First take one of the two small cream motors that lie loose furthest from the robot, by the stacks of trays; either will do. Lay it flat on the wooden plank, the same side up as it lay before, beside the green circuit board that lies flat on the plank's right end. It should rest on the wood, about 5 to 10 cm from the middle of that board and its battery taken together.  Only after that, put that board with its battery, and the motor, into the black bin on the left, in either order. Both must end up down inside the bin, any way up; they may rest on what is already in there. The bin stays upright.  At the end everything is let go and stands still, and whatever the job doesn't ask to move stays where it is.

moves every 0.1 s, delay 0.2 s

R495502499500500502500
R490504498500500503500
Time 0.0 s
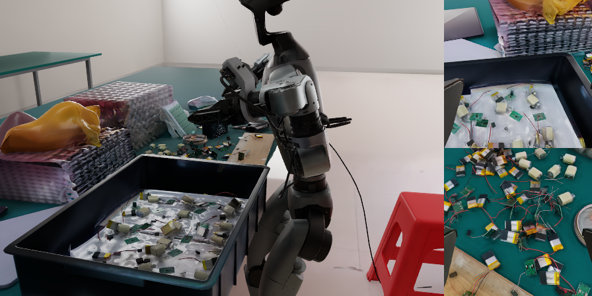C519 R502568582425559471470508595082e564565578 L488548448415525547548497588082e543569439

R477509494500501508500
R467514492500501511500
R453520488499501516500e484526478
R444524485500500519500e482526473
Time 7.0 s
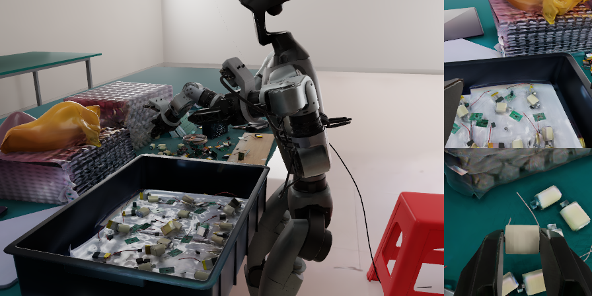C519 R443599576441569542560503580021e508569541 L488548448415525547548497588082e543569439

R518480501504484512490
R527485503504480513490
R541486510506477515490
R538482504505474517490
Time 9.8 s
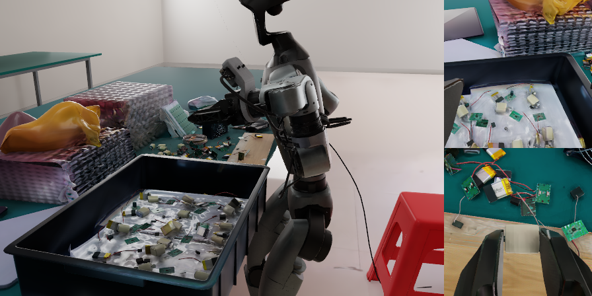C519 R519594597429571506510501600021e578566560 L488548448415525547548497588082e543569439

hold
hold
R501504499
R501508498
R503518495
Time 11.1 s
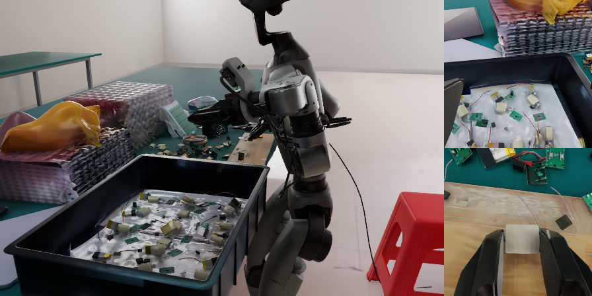C519 R522608596430571507511501599021e578569553 L488548448415525547548497588082e543569439

R497503498
R497501498
R498501498
R498501498
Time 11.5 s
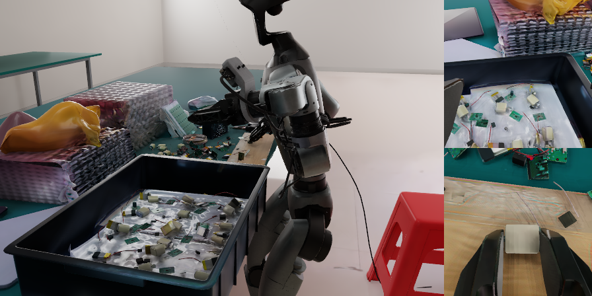C519 R522610596430571507511501599021e577570553 L488548448415525547548497588082e543569439

R498501497
R498500498
R498500499
hold
hold
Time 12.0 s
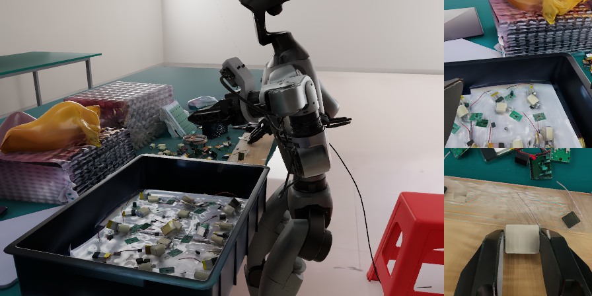C519 R522610595430571507511501599021e577570553 L488548448415525547548497588082e543569439

hold
hold
R500500500500500500526
R500500500500500500526
R500500500500500500521
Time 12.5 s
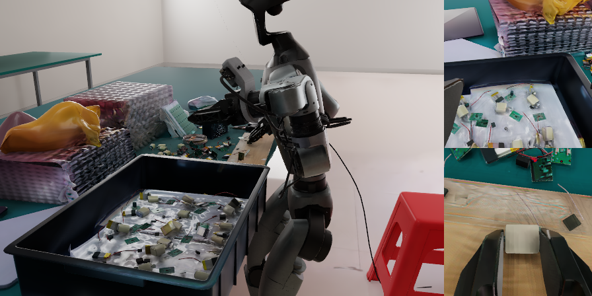C519 R522610595430571507510501599023e577570553 L488548448415525547548497588082e543569439

hold
hold
hold
hold
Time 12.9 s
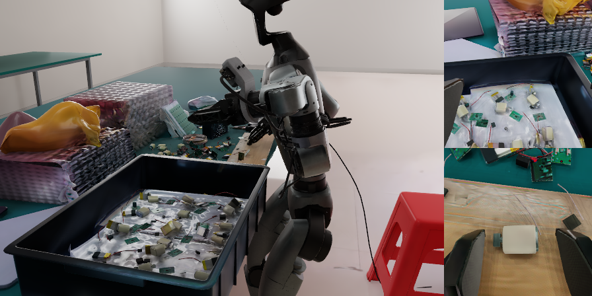C519 R522610595430571507510501599046e577570553 L488548448415525547548497588082e543569439

R500496500
R500491500
R501481500
R502473501
R505472505500499500500
R507474510500498499500
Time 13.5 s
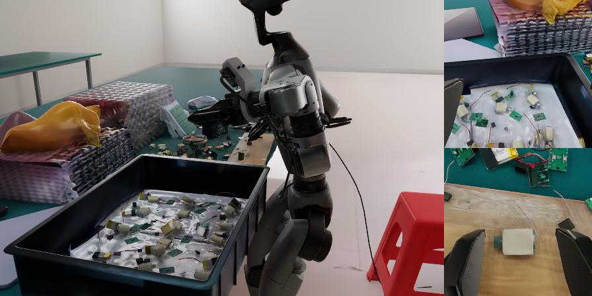C519 R522606595430571507510500599046e578569554 L488548448415525547548497588082e543569439

R515485520500494495500
R521492528500490493500
R526499533500489492500
R527502533499490492500
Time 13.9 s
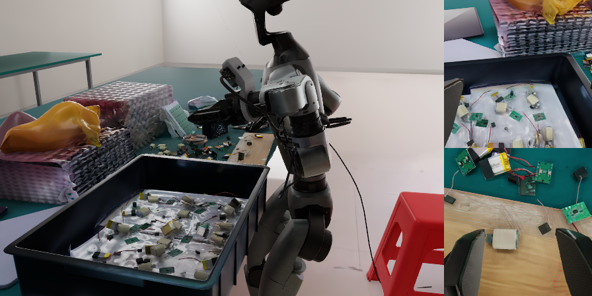C519 R524599599433574503503499600046e579565560 L488548448415525547548497588082e543569439

R525503530500492493500
R523503527500493494500
R518502521500495495500e496482520
R515501518500496496500e497482517
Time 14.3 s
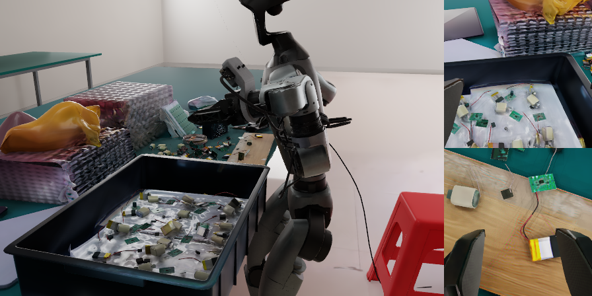C519 R531599610440580493489500599046e578559570 L488548448415525547548497588082e543569439

R510501510499498498500
R506501508499499500500
R503499505
R502498503e501495502
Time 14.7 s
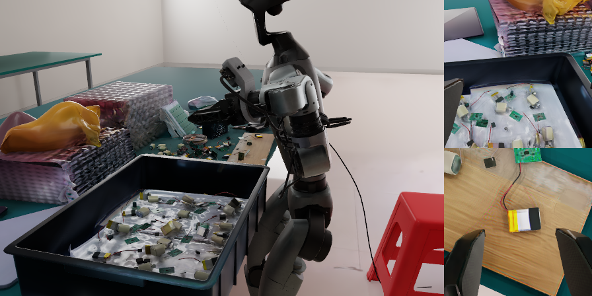C519 R536600615445583490483500599046e577555575 L488548448415525547548497588082e543569439

R502498502
R501498502
R501498503
R501498503
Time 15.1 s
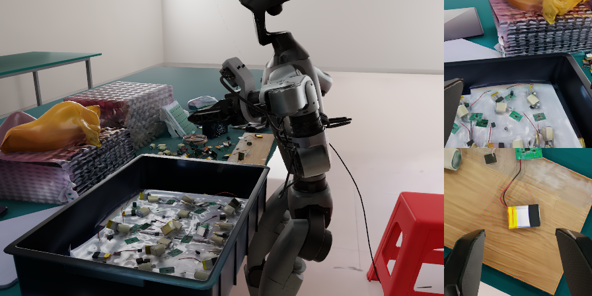C519 R537600615446583489481501598046e576554576 L488548448415525547548497588082e543569439

R500498502
R500498502
R500498501
R501499501
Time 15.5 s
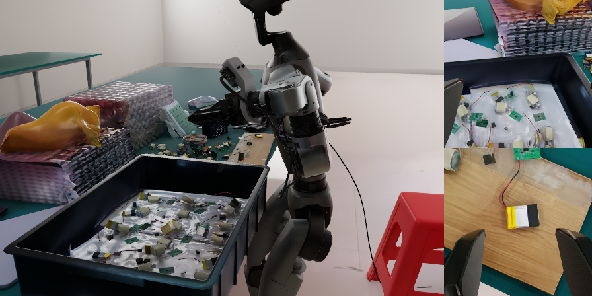C519 R537600615445583489482501598046e576554577 L488548448415525547548497588082e543569439

hold
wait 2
R497503500500498500500
R494506500500496500500
R490515499500493500500
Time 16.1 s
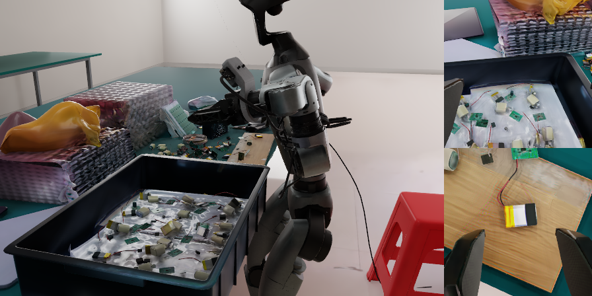C519 R537600616445583490482501598046e576554577 L488548448415525547548497588082e543569439

R490523498500491499500
R493525498500493498500e487504508
R499523497500496498500e491502506
R500518497
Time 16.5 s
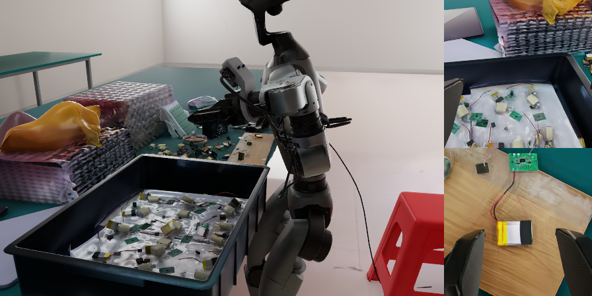C519 R532604616445582486475499597046e572556579 L488548448415525547548497588082e543569439

R499515497
R500510497
R501506497
R501504497
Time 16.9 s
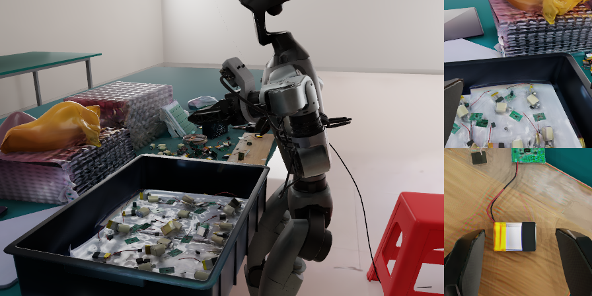C519 R532609616445582485473499596046e570557580 L488548448415525547548497588082e543569439

R500503497
R500503497
R500503497
R501502499
hold
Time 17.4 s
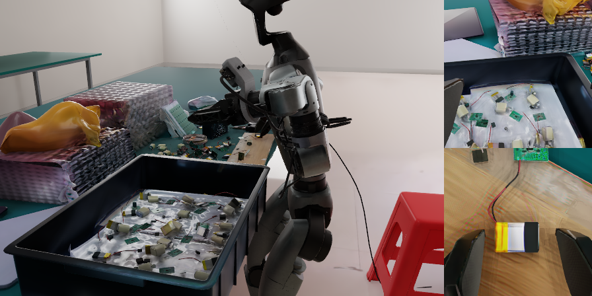C519 R532610616445582485473499596046e570557580 L488548448415525547548497588082e543569439

hold
hold
hold
R500502500
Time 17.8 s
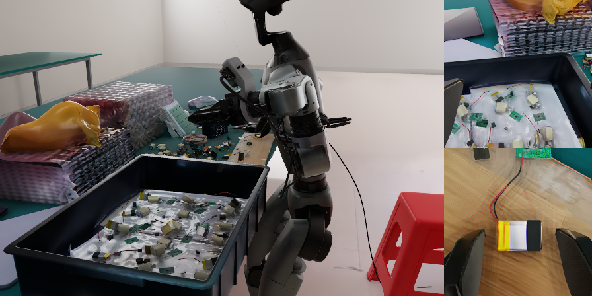C519 R532610616446583485473500596046e569557580 L488548448415525547548497588082e543569439

R500503500
R500502500
hold
hold
hold
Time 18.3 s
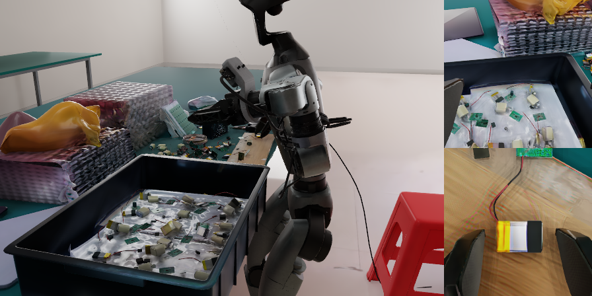C519 R532611616446583485473500596046e569557580 L488548448415525547548497588082e543569439

R500501500500500500460
R500501500500500500460
R500500500500500500469
R500500500500500499472
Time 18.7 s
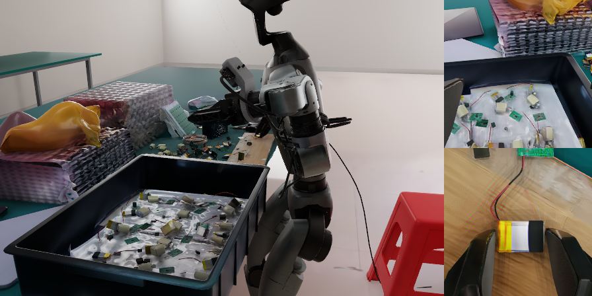C519 R532611616446583485472500596031e569557580 L488548448415525547548497588082e543569439

R500500500500500499472
R500500500500500499472
R500496500499500501490
R500492499
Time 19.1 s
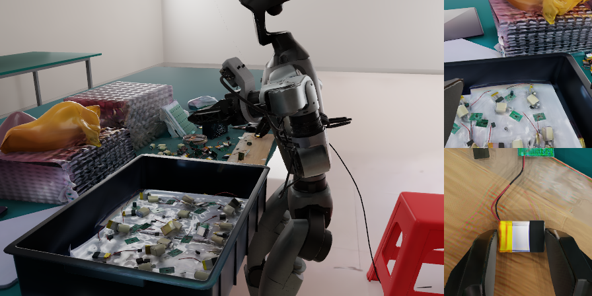C519 R532611616446583485473500596030e569557580 L488548448415525547548497588082e543569439

R498482499499500503490
R495473500499500506490
R490464496499500508490
R487459493499500509490
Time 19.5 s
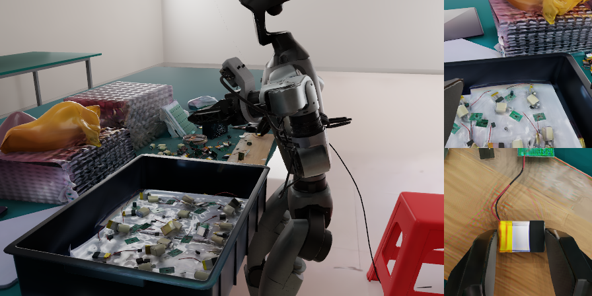C519 R533610615446583484473501596030e570556580 L488548448415525547548497588082e543569439

R479463484497497511490e514481496
R472469477496495513490e511486496
R463477462494492514490
R455482451493490516490
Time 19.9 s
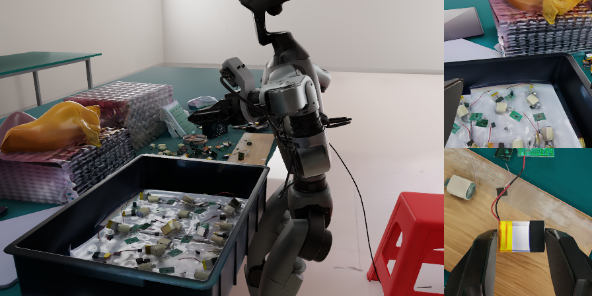C519 R529597611440577481471501596030e575551578 L488548448415525547548497588082e543569439

R450484443493489516490
R449484440493488516490
R450484437493488516490
R451484436492488516490
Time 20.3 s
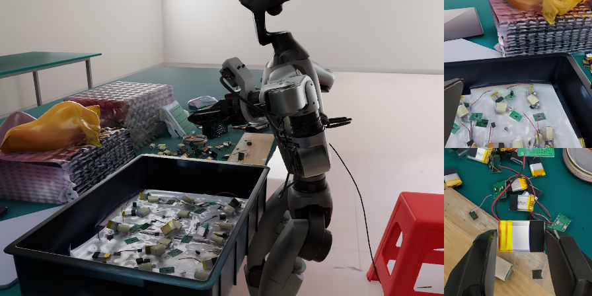C519 R514591595430564468459502591030e577552576 L488548448415525547548497588082e543569439

R455484433492484512490
R457484432493479509490
R461486430495474505490
R464487430495472503490e449517519
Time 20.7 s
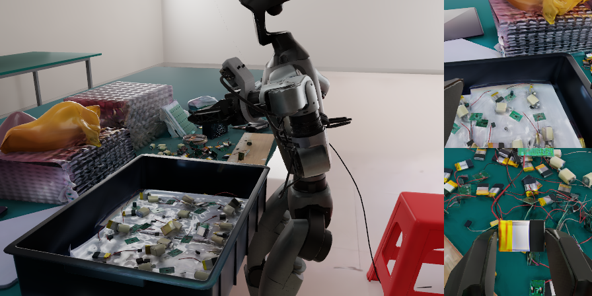C519 R497586573428549451444500583030e572557578 L488548448415525547548497588082e543569439

R469488432496472501490e442516515
R473490435496473499490
R478494437498473498490
R480495438498473498490
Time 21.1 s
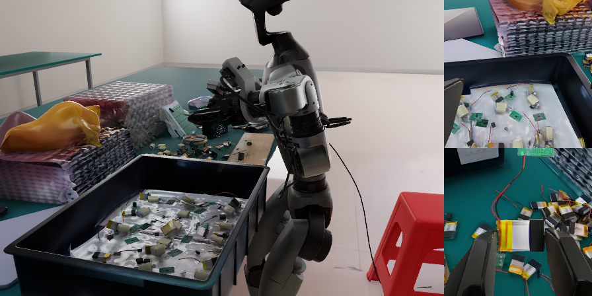C519 R482580550445541427420499560030e554563584 L488548448415525547548497588082e543569439

R484497436500475497490
R484496433503476498490
R487498431510482497490
R490500431516488495490
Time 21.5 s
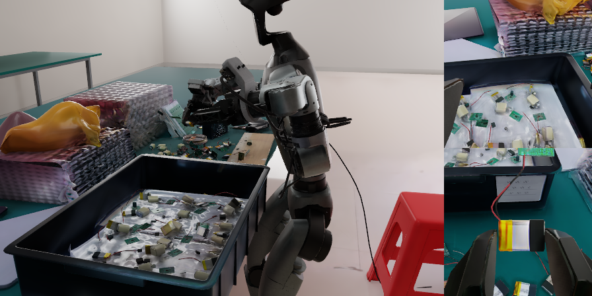C519 R474576527471539413405499532030e530564581 L488548448415525547548497588082e543569439

R494500429520491495490
R496502429522492495490
R497507432523493496490
R494514439524495497490
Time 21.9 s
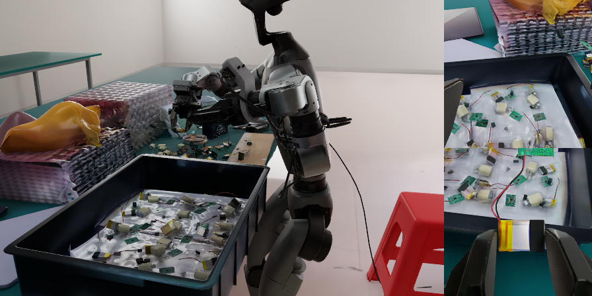C519 R471574501488554417401500514030e507560567 L488548448415525547548497588082e543569439

R493524448519502498490
R492532454513508499490
R491538465508513500490
R492538470505514502490
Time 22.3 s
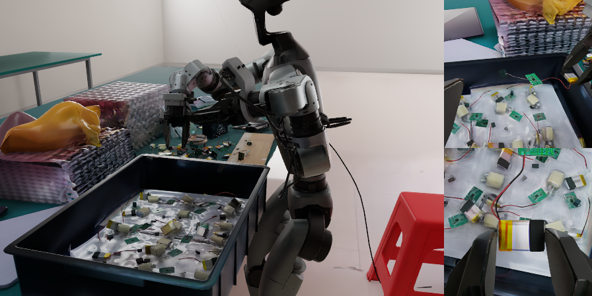C519 R471580478496572431400503509030e497551544 L488548448415525547548497588082e543569439

R492534477504513504490
R493528481503510504490
R494518484502507504490
R494514488501506503490
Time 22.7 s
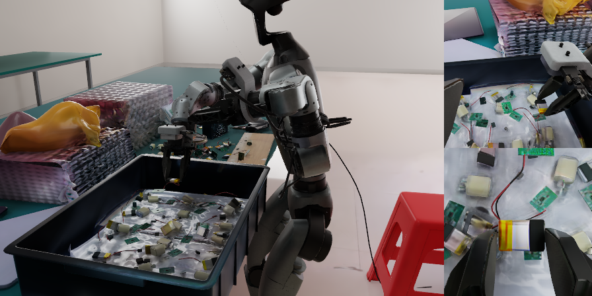C519 R470595468487577438404505526030e501555530 L488548448415525547548497588082e543569439

R496509488500504503490
R497506488500502503490
R498502490500500504490
R497499492500500504490
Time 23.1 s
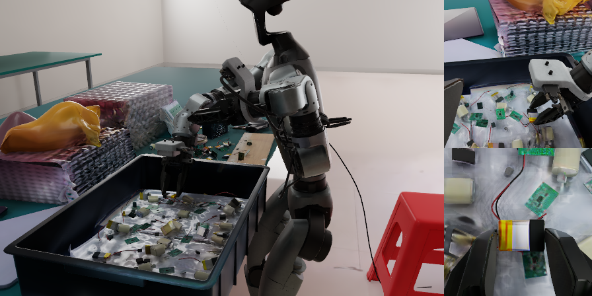C519 R468603465482579441406504535030e504556525 L488548448415525547548497588082e543569439

R499494492500498504490
R499494493500498503490
R499491493500497504490
R499492493500497504490
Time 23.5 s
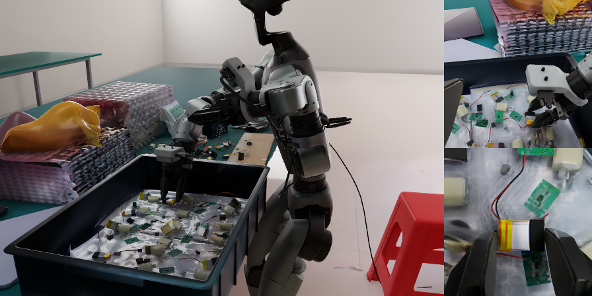C519 R468605465480579442407504538030e505555523 L488548448415525547548497588082e543569439

R500491493499497504490
R500491493499497504490
R501493493499497503490
R500497497
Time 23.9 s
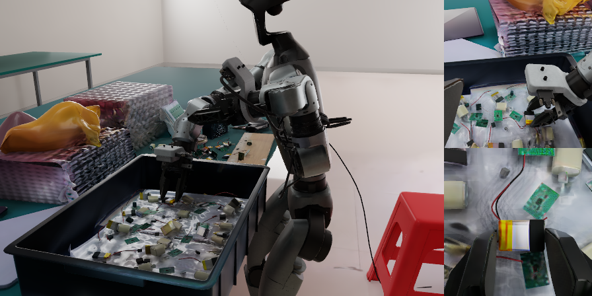C519 R468604464479579442407503537030e505554522 L488548448415525547548497588082e543569439

hold
hold
hold
R500500500500500500514
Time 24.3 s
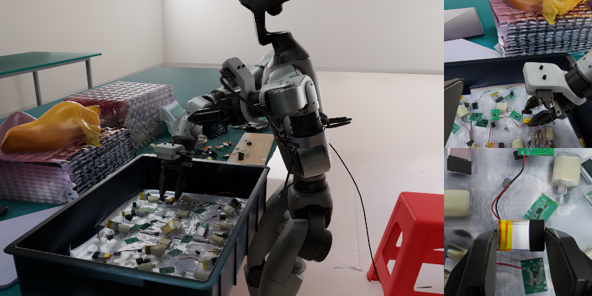C519 R467603463478578441406501535030e505554522 L488548448415525547548497588082e543569439

R500500500500500500514
R500500500500500500512
hold
hold
hold
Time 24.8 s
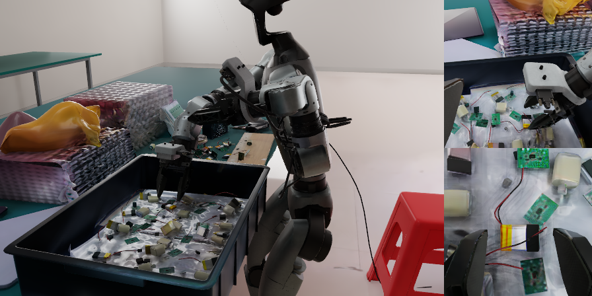C519 R467603463478578441406501535042e505554522 L488548448415525547548497588082e543569439

hold
R500498501
R500496501500499500500
R501490503499497500500
R501487505498497500500
R503478506496494500500
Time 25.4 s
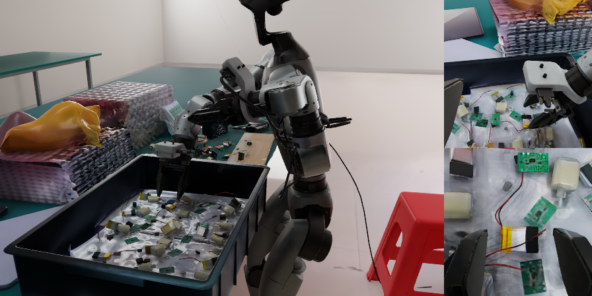C519 R467602463479578441406501534042e505554523 L488548448415525547548497588082e543569439

R504472508495492500500
R506460510493488501500
R507453514491486500500
R507454522490487500500
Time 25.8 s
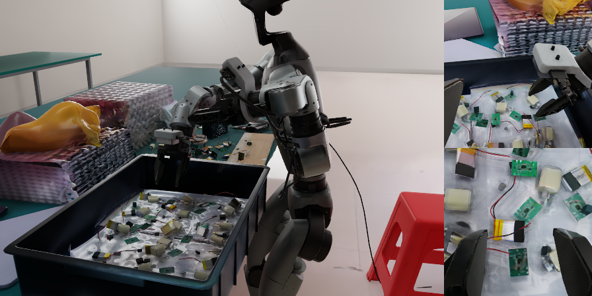C519 R466594467481575437404499528042e502555530 L488548448415525547548497588082e543569439

R508457527490488500500
R508467538487496502500
R507477547485502502500
R508484557482506503500
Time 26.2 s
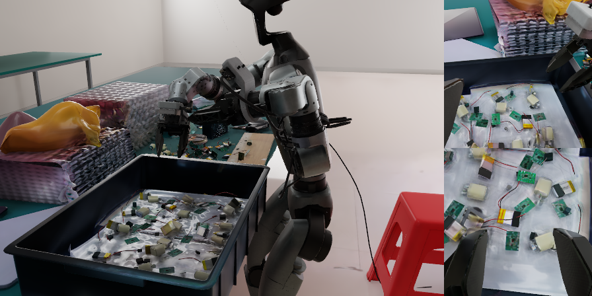C519 R467580477489568428401499515042e499555544 L488548448415525547548497588082e543569439

R506486563482508505500
R507488567481508506500
R507486566480508508500
R509488567483510508500e563516536
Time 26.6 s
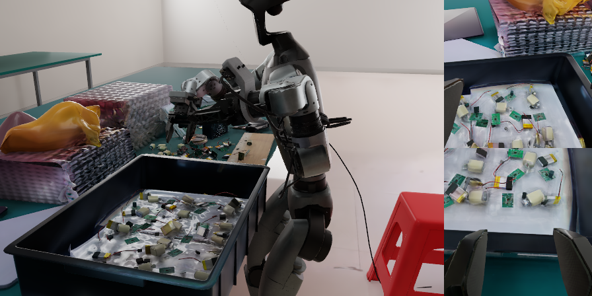C519 R470580499481556419403502524042e509564564 L488548448415525547548497588082e543569439

R511490566486512507500e563511525
R515494568494516506500
R517498571500519504500
R523500566503519503500
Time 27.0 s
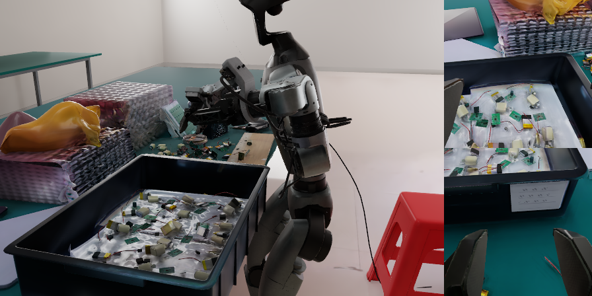C519 R476581523469540414407505536042e532570578 L488548448415525547548497588082e543569439

R525502562504519502500
R530505562505520501500
R534507563506520501500
R536508561507524498500
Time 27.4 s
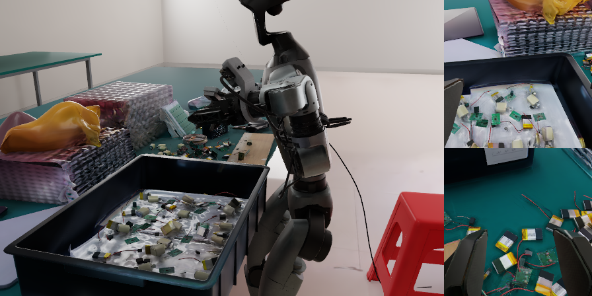C519 R484584543453543423416505554042e552567581 L488548448415525547548497588082e543569439

R536510560508529494500
R540512560509534489500
R544513560509538486500
R546514557508538484500
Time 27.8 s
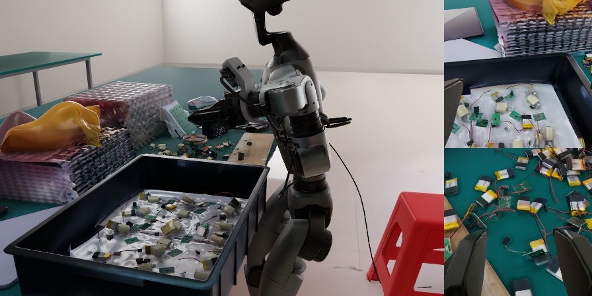C519 R499589565434551445439505579042e573561574 L488548448415525547548497588082e543569439

R545514553508536485500
R542513546506531486500e515492478
R539512541506528487500e510495483
R534509535505522488500
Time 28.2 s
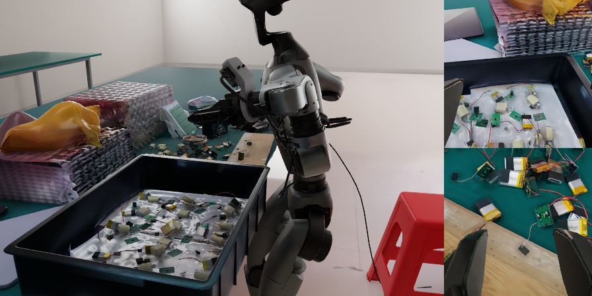C519 R514595582427566480478506597042e583556565 L488548448415525547548497588082e543569439

R531508529505519489500
R524506522504514492500
R521504517503511493500
R515502512502506495500
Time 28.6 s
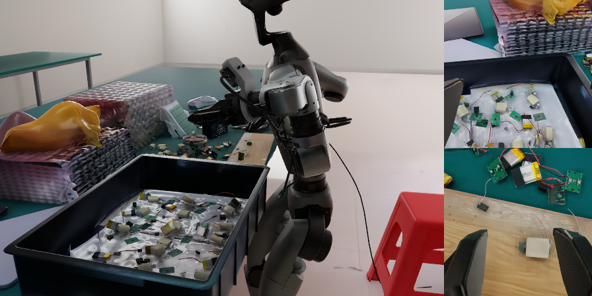C519 R522598591432573500503503600042e585555561 L488548448415525547548497588082e543569439

R513501509501504496500
R511500507501503497500
R510499506501502497500
R510499506502502497500
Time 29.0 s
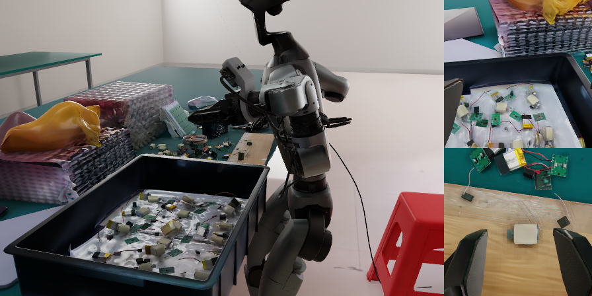C519 R524599593434575504508502600042e586555560 L488548448415525547548497588082e543569439

R510499506502502497500
R507499505501502498500
R504500503
R503500502
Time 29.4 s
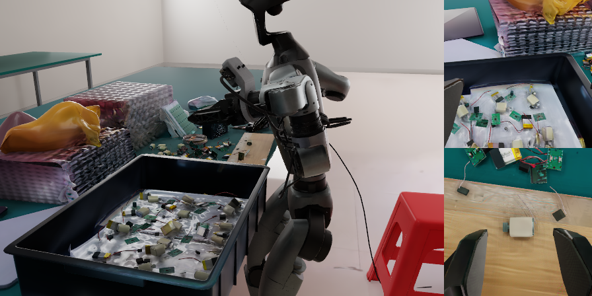C519 R526599594435576505510501600042e586554560 L488548448415525547548497588082e543569439

R502500501
hold
hold
hold
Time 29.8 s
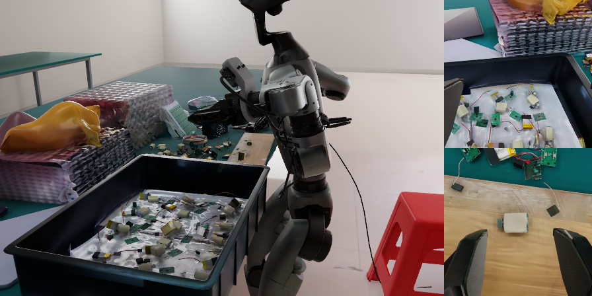C519 R526599595436576507511500599042e586554560 L488548448415525547548497588082e543569439

hold
R497504499
R494508499
R490518499
R489525500
R492525500
R495522499
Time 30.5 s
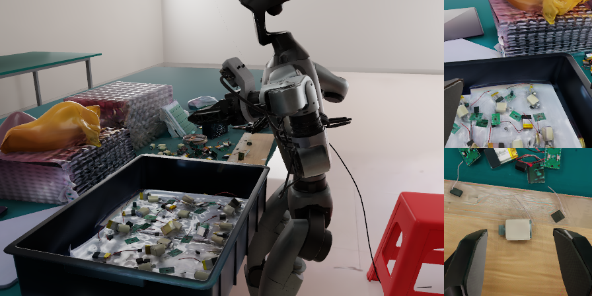C519 R524602595435576506511502599042e585556561 L488548448415525547548497588082e543569439

R497517499
R497513498
R498508498
R498504498
